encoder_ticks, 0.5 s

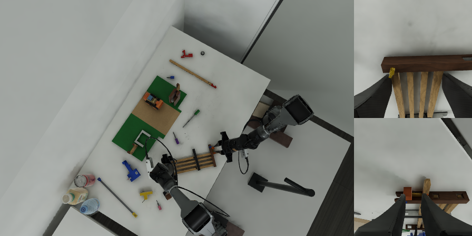R joints 67 88 -32 -50 17 -110, 164 -42 37, 37 33 -87, -66 75 0, 19. L joints -18 112 -70 -16 58 -51, 307 151 21, -15 -17 -97, 67 -74 2, 65. Camera 291 131 1440, 8 -14 -99, -86 -50 0
2813,3050,1689,1483,2236,799,19,1846,3326,1250,1865,2711,1467,65

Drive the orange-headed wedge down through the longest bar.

2829,3052,1679,1492,2244,792,56,1845,3332,1244,1860,2725,1456,25
